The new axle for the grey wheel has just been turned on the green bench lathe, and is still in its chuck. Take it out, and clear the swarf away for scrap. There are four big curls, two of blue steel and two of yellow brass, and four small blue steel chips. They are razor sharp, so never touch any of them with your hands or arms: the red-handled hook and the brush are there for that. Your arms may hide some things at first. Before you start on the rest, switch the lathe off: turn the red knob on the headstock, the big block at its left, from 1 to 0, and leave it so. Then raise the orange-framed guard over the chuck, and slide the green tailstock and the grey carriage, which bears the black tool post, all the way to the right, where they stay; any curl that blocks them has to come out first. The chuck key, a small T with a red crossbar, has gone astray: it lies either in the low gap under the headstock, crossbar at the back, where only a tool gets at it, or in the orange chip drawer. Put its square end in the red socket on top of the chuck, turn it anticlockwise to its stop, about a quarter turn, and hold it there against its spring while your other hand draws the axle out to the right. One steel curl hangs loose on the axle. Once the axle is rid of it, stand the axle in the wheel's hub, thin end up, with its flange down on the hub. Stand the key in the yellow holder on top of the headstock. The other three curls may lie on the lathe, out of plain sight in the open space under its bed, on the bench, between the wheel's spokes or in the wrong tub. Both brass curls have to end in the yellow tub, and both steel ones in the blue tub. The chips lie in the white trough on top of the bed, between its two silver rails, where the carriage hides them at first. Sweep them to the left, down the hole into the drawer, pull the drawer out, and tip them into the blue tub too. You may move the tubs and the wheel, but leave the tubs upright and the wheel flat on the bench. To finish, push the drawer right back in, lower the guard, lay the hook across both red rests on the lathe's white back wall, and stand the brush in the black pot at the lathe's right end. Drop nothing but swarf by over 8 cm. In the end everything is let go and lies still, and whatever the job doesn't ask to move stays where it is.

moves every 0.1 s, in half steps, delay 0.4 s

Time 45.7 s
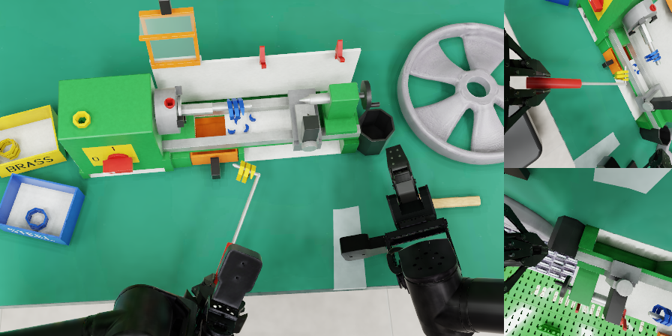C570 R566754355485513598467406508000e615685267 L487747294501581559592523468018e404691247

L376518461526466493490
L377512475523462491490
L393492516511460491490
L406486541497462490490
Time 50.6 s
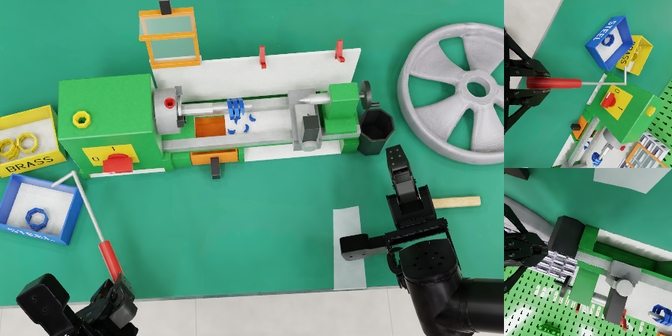C570 R566754355485513598467406508000e615685267 L452747292500572569587466535017e385670219

L509544557495510514490
L497542554498504508490
L495534550
L496520528
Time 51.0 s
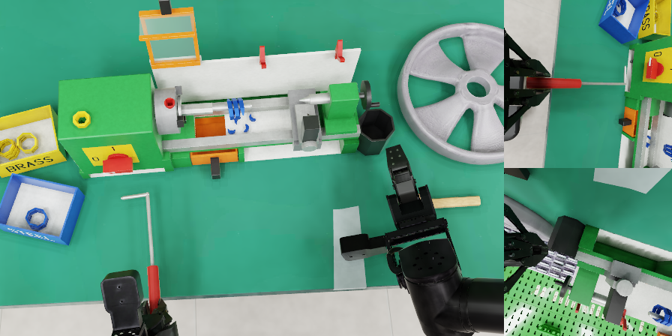C570 R566754355485513598467406508000e615685267 L463759288498583556599495511017e390682223

L499504510
hold
hold
hold
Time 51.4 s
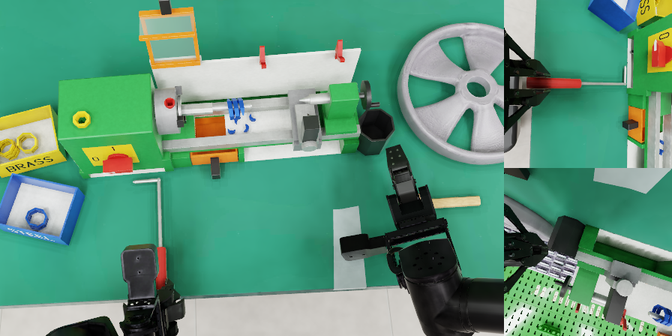C570 R566754355485513598467406508000e615685267 L463767297496584554600500508017e394689228

L503502516500500498490
L504504530500498496490
L500500544
L495498548
L495498552
L495498550
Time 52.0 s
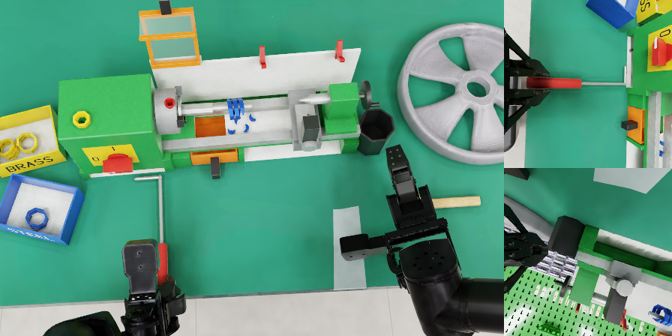C570 R566754355485513598467406508000e615685267 L464768299496584554600499509017e395689229

L495498550
L493498550
L493498550
L495498550
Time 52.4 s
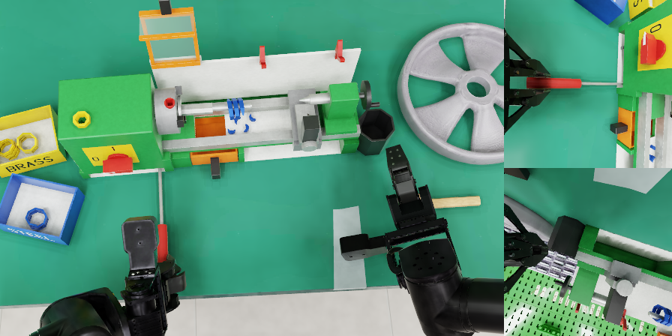C570 R566754355485513598467406508000e615685267 L463768308497584554600498509017e397691233

L495498548
L495498546
L479498525
L462498508
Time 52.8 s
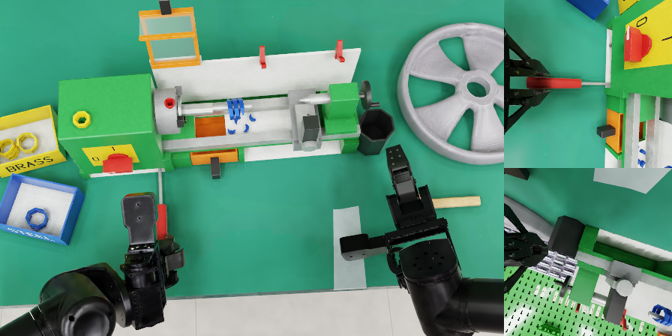C570 R566754355485513598467406508000e615685267 L462768318497584554600498509017e400692238

L450500497
L454502493
L457502490
L457502488
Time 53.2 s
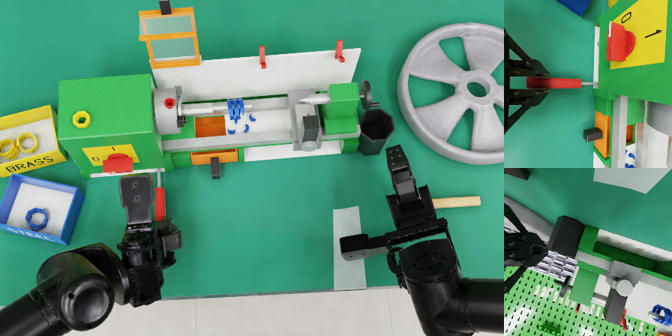C570 R566754355485513598467406508000e615685267 L460768325497584555600497509017e401692241

L476502467
L495502448
L506504434e484494459
L504506430e486492459
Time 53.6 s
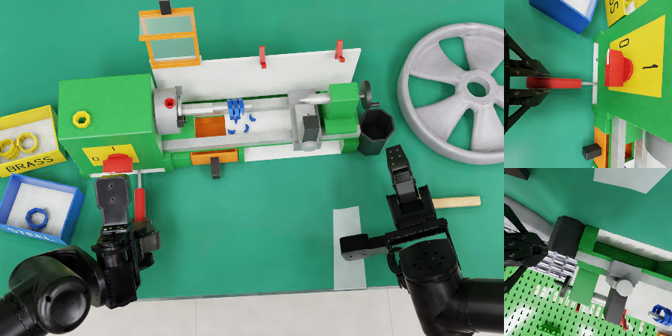C570 R566754355485513598467406508000e615685267 L451768324497584555600498509017e396687237

L504506430
L504504432
L506506428
L506508428
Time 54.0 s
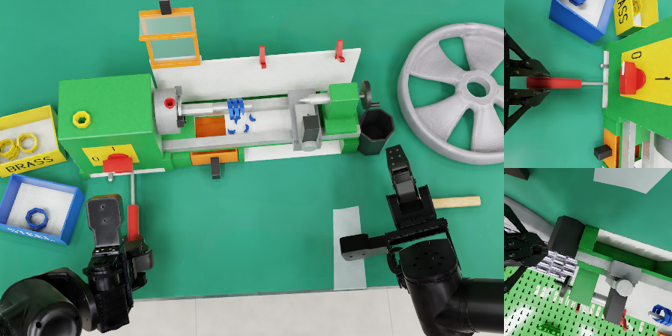C570 R566754355485513598467406508000e615685267 L450767314497583555600498509017e393685232

L504508428
L504506428
L504506426
L506508426
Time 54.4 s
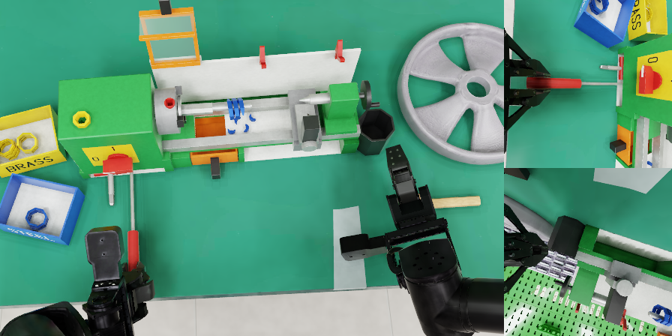C570 R566754355485513598467406508000e615685267 L451767302497583556600498509017e390682226

L506508426
L506506426
L504506430
L504506434
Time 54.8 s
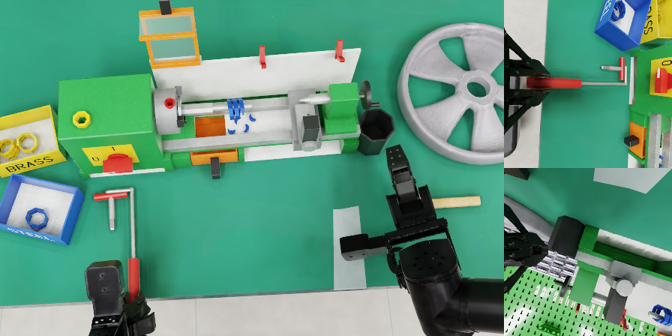C570 R566754355485513598467406508000e615685267 L452767290497583556600498509018e388679221

L502484462
L503460488
L502450506
L501450512
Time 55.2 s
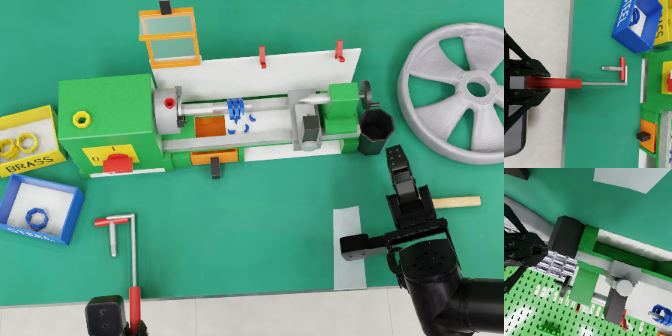C570 R566754355485513598467406508000e615685267 L453767278497583556600498509018e387676217

L500472506
L500490504
hold
hold
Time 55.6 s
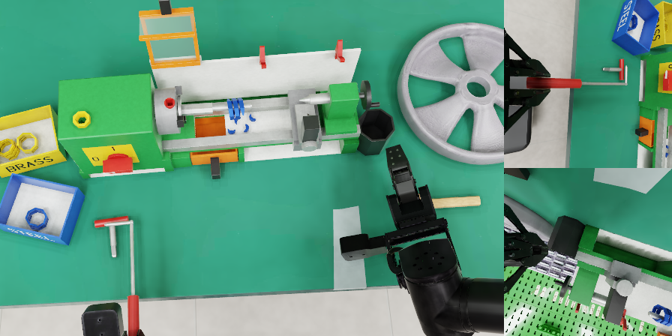C570 R566754355485513598467406508000e615685267 L454760275497584554600498509018e385672217

L507510516510510503490
L516522533522518503490
L529534550532526506490
L539540562540534508490
L550522579549544513490
